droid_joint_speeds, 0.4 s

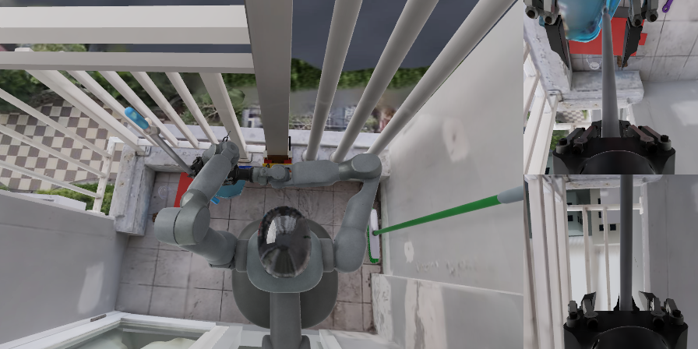R joints 25 72 -75 108 -100 -13 -5, 333 322 597, 5 100 -5, -100 5 3, 61. L joints 68 81 -34 -122 -46 32 67, 319 408 628, -2 67 -74, -100 1 4, 23. Camera -11 6 1834, 26 7 -96, 4 -100 -7

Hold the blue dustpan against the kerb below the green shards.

[0.00, 0.00, 0.00, 0.00, 0.00, 0.00, 0.00, 0.36, 0.04, 0.02, -0.05, 0.05, 0.00, -0.02, 0.02, 1.00]
